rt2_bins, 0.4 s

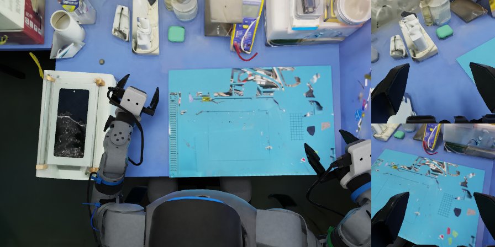R 162 -275 195, 76 33 -57, 35 -93 -7, 82. L 305 145 116, 87 -25 -43, -38 -89 -24, 75. Camera 146 8 847, 8 4 -100, 0 -100 -4

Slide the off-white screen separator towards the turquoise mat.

0 128 128 128 128 128 128 0 137 135 138 153 151 101 46
